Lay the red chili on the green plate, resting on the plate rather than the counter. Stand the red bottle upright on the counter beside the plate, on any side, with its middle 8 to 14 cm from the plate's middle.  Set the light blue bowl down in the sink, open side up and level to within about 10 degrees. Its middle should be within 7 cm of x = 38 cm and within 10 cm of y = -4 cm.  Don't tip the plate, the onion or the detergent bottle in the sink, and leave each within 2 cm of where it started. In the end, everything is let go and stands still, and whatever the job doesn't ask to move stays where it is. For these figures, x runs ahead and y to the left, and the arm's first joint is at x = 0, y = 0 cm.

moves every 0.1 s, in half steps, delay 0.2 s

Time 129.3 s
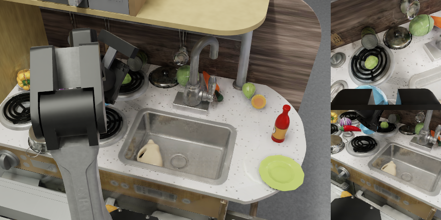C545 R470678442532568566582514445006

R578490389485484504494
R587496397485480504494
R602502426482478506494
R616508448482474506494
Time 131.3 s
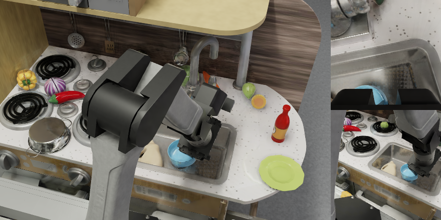C545 R518702415518583553590509456006

R499522498
R499522498
R499518498
R500510498
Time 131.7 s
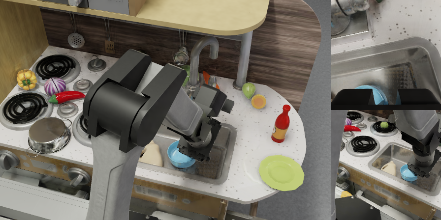C545 R518703415517583553589509456006

hold
hold
hold
hold
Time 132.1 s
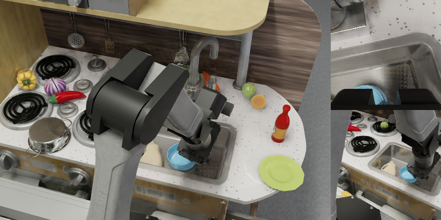C545 R518705414517584552589509456006

hold
hold
R502498500500500500521
R500498500500500500521
R500498502500500500518
R500498502
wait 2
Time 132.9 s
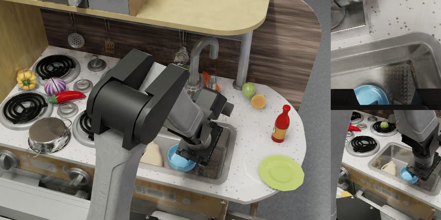C545 R518705414517584552589509456028

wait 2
R500484500
R500470500
R503432503
R509392513507500496500
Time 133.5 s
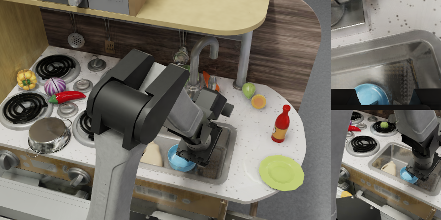C545 R517706413516585550589509456027

R516354528514500491500
R516340537519500488500
R491368539522482485500
R464400539523464483500
